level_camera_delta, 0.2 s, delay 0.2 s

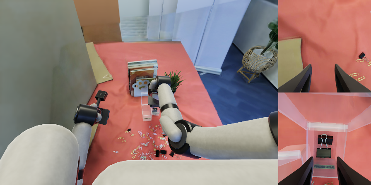R 98 628 504, 0 97 25, 100 0 -1, 35. L -173 569 394, 15 84 53, 97 -1 -26, 35. Base. Camera 693, 0 71 70, 100 0 0

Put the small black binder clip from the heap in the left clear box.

R502468497502500499494 L500500500500500500499 B500500500
